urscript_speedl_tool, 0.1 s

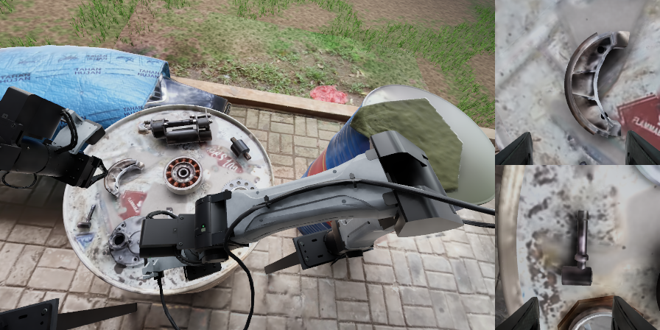R -52 557 67, -19 98 -8, -32 1 95, 46. L -306 509 253, 14 92 36, 93 0 -36, 60. Camera 613, 11 87 49, 99 -12 0

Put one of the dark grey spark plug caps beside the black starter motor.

speedl(in_tool([-0.006, -0.002, 0.049, 0.00, 0.00, 0.00]), a=5) # right
rq_move(139) # right
speedl(in_tool([0.000, 0.000, 0.000, 0.00, 0.00, 0.00]), a=5) # left
rq_move(103) # left
